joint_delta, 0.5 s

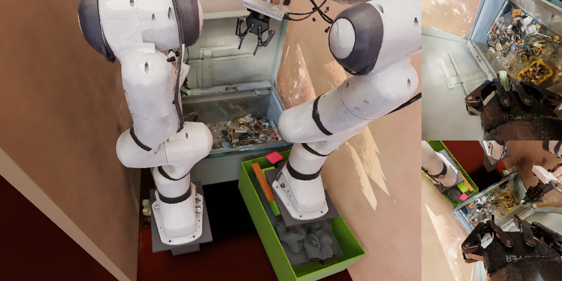R joints -2 -28 7 -134 22 99 27, 372 -105 624, -11 31 -94, 51 83 22, 56. L joints -1 -10 -3 -156 -78 147 19, 445 131 412, 33 -55 -76, -57 53 -63, 22. Camera -468 189 1138, 64 -12 -76, -19 -98 -1

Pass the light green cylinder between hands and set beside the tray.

R497412490447438526426499 L503611490545560591424478
